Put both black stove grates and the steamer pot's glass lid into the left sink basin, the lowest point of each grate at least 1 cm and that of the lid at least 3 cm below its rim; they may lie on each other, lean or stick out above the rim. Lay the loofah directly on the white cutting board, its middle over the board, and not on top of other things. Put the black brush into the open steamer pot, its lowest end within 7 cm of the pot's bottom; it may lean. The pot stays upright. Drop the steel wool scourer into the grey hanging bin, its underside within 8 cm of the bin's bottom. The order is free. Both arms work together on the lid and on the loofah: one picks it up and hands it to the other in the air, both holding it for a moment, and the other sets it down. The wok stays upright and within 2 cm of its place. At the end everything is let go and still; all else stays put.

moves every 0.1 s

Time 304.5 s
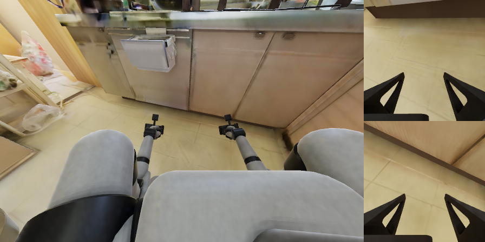C546 R590656384514566574597476503089e580602266 L448656383487566574598519501089e458603264

R497487486501495504500 L501488486501505497500 B500500501
R492475472501490508500 L503476472501510493500
R492465454501485512500 L501465454501515491500
R491463442500483514500 L500462443501519490500
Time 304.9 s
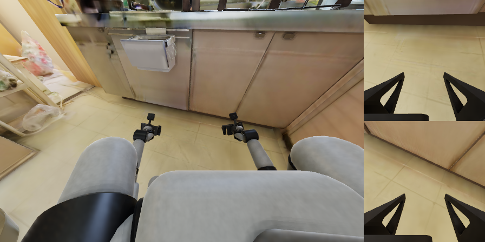C546 R587644376498563578598486514089e586603255 L448645374501564577599511490089e451604253

R489469446499484512500 L503468448500518491500
R488476456499486510500 L505478456499514492500
R492491474498492506500 L507491475499508495500
R497502489498498501500 L505501489499503498500
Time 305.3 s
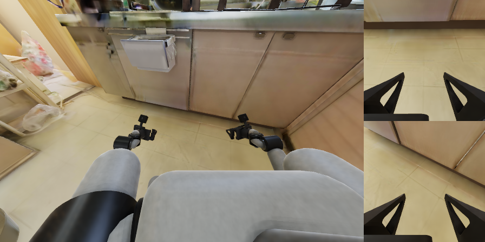C546 R585631360476560576595498531089e594601237 L448633358521561576596502472089e443601236

R496505497 L505504496
R497503498 L504501499
R498503498 L503500500
R498503499 L503500499
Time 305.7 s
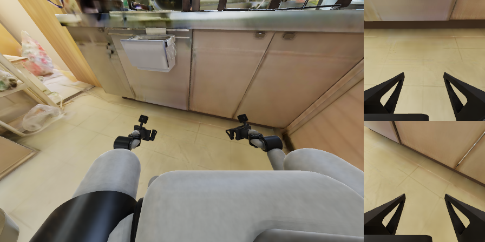C546 R585632360476560576595498531089e594601237 L449633358522561576596501471089e443601236

R499502499 L503501499
hold
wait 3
R500493500e500493500 L500493500e499493501
R500486500e500486501 L500486500e499486501
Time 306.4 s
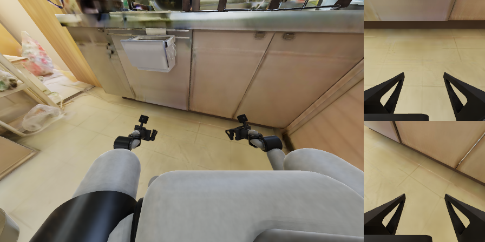C546 R583633360476561576595499531089e592602238 L448634359523561576595500470089e440602238

R500480500e500480501 L499480500e499480501
R500478500e500478501 L499478500e499478501
R500478500e500477500 L499478500e500477501
R500478500e500477501 L499478500e500478501
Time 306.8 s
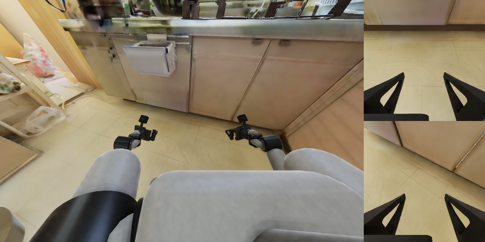C545 R584630359477561576595499530089e592599237 L449632359524561575595500470089e441599237

R500477501e500478501 L499477500e500478501
R500477500e500478500 L499478501e500478501
R500478500e500478500 L499478501e500478501
R499478500e500478500 L499478500e500478501
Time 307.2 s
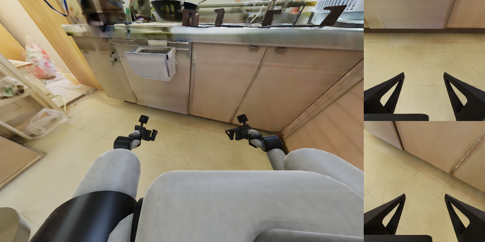C546 R583631358476561576595499531089e592600237 L449633358524561575595500470089e441600236

R500478500e500478500 L499478500e500478500
R500478500e500478500 L499478500e500478501
R500478500e500478500 L499478500e500478501
R500478500e500478500 L499478500e500478501
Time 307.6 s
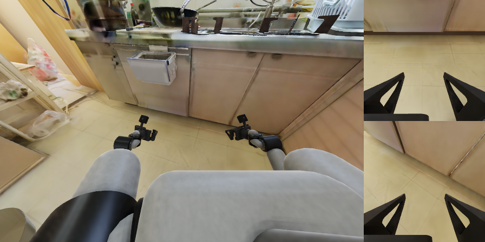C546 R582632357478561576596499529089e588601235 L447634359525561575595500468089e437601238

R499477500e500477500 L499478500e500477501
R499477500e500477500 L499478500e500477501
R500477500e500478500 L499478500e500478501
R499478500e500478500 L499478500e500478501
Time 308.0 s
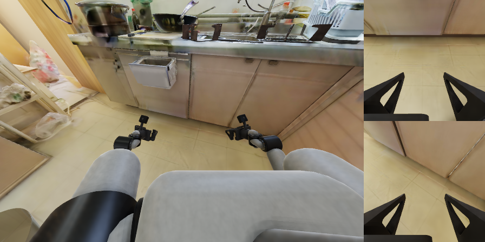C546 R581633359478561576596499529089e587602237 L446634362526561575595500468089e436602240

R499479500e500478500 L499478500e500478501
R500478500e500478500 L499477501e500478501
R499477500e500478500 L499477501e500478501
R499477500e500478500 L499478500e500478501
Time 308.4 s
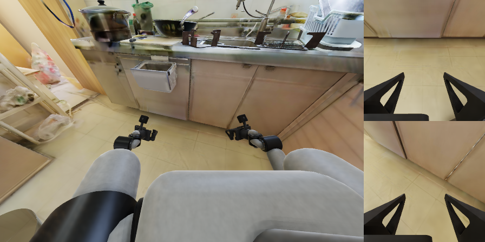C546 R581632359477561576595499530089e589600237 L447633359524561575595500469089e438600238

R499478500e500478500 L499479499e500478500
R500478500e500478500 L499478500e500478500
R499478500e500478500 L499478500e500477501
R499477500e500478500 L499478500e500477501
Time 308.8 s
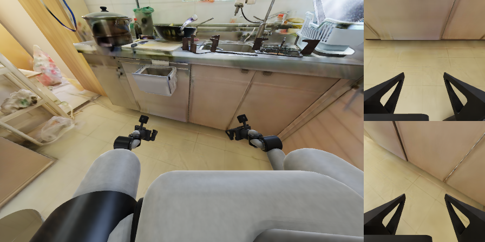C546 R581636363476561576595499531089e589605241 L446637362524561575595500470089e438605241

R499477500e500478500 L499478500e500478501
R500478500e500478500 L499478500e500478501
R500478500e500478500 L499478500e500478501
R499477501e500478500 L499478500e500477501
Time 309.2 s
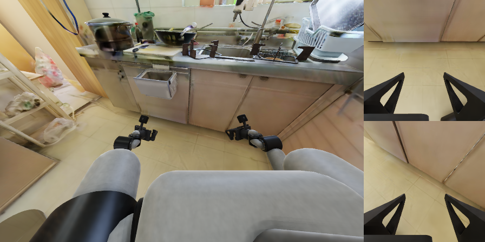C545 R585635356478561576596499529089e592604234 L451636358525561575595500468089e440604236

R499477501e500478500 L499478500e500477501
R500478500e500478500 L499478500e500478501
R500478499e500478500 L499478500e500478501
R500478500e500478500 L499478501e500478501
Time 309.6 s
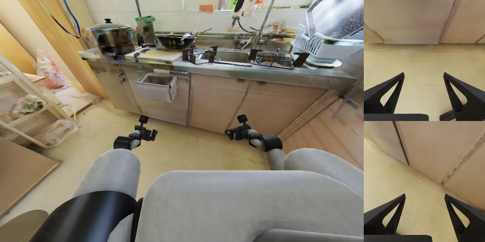C546 R579633358477561576595499530089e587602236 L445634358525561575595500469089e436602237

R499478500e500478500 L499477501e500477501
R499477500e500478500 L499477500e500477501
R500477500e500478500 L499478500e500478500
R500478500e500478500 L499478500e500478500
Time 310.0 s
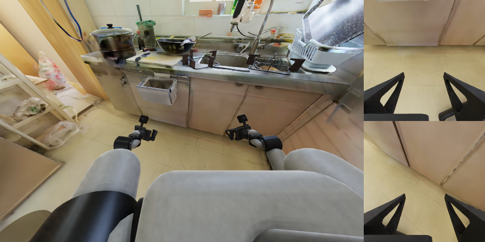C545 R582629364477561576595499530089e590598242 L447630364524561575595500470089e439598242

R500478500e500478500 L499478500e500478500
R500478500e500478500 L499478500e500478500
R500478500e500478500 L499478500e500478500
R500478500e500477500 L499478500e500478500
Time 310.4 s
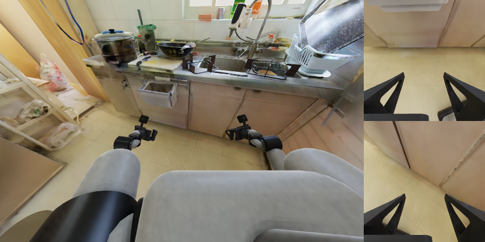C546 R584633360477561576595499530089e593602238 L450634360524561575595500469089e441602238

R499477500e500477500 L499479500e500477500
R499477500e500478500 L499478500e500478500
R500477501e500478500 L500478500e500478500
R500478500e500478500 L500478500e500478500
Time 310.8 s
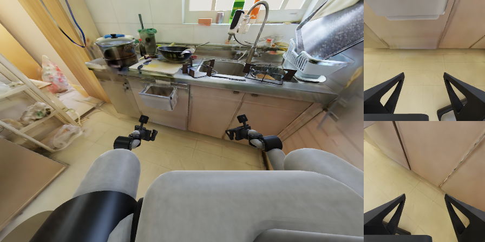C545 R582629361477561576595499530089e591597239 L448630361524561575595500469089e439597239

R500478500e500478500 L500478500e500478500
R500478500e500478500 L500478500e500478501
R500477500e500478500 L499478500e500478501
R499477500e500478500 L499478500e500478501
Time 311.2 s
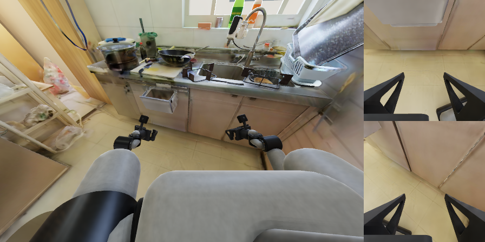C546 R580634363475561575595499532089e591602241 L445635360523561576596500471089e439602239

R499478500e500478500 L500478500e500478501
R500478500e500478500 L499478500e500478501
R500478500e500478500 L499478500e500477500
R500478500e500477500 L499478500e500477501
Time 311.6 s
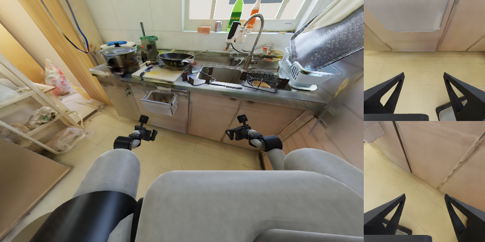C546 R582635364476561576595499531089e590603242 L447636363524561575595500470089e439603241

R499477500e500478500 L500477500e500478501
R500477500e500478500 L500478500e500478501
R500478500e500478500 L499478500e500478501
R499484500e500484500 L499484500e500484501
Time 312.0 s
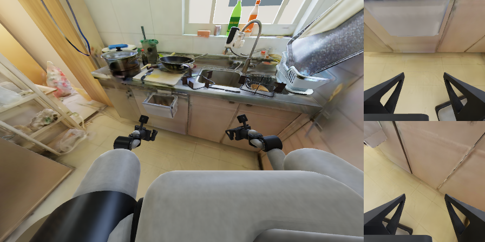C545 R585631360476561575595499531089e594600239 L450632359524561575595500470089e443600238

R499490501e500491501 L499491500e500491501
R499496500e500496500 L499496500e500496501
Re500497500 L499498500e500497501
Re499498500 Le500497501
Re499498500 Le500498501
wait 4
R500492500e500491500 L500492500e499491501
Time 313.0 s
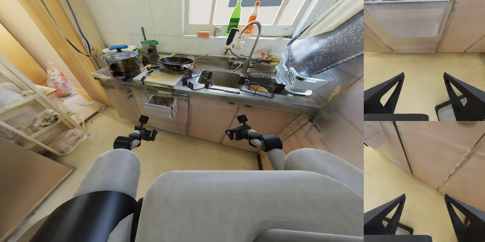C545 R582632358477561576595499530089e590600236 L448633359525561575595500469089e438600237

R500485500e500484500 L500485500e499484501
R500479501e500480501 L499479501e500479501
R500478501e500478501 L499477501e500478501
R501478500e500478500 L500477500e500478500
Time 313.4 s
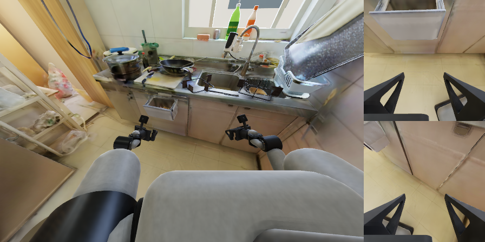C545 R583631359476561575595499530089e592599237 L449632358524562575595500469089e440599237

R501478500e500478500 L500478500e500478500
R501479500e500478500 L500478500e500478501
R500479500e500478500 L500478500e500478501
R500478500e500478500 L500478500e500478501
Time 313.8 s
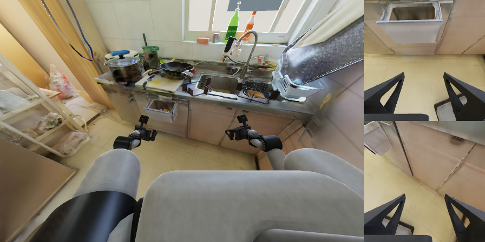C546 R584633359477561576595499530089e592602237 L450634359525562575595500469089e440602238

R501478500e500478500 L500477500e500478501
R500478500e500478500 L500477500e500478501
R500478500e500478500 L500478500e500478501
R500478500e500478500 L500478500e500478501
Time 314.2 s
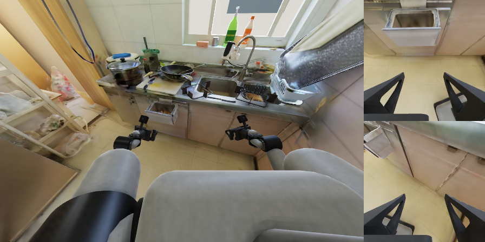C546 R587631358476561575595499531089e596599236 L453632357524562575595500470089e444599236

R500478500e500478500 L500478500e500478501
R500478500e500478500 L500478500e500478501
R500478500e500477500 L500477501e500478501
R500478500e500477500 L500477501e500478501
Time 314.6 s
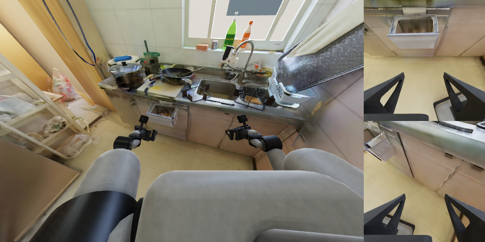C545 R586636359477561576595499530089e594605237 L452637360525562575595500469089e442605239

R500483500e500483500 L499483500e500483501
R500490500e500490500 L499490500e500490500
R499497500e500495500 L500496500e501496501
Re500497500 L500497500e501497500
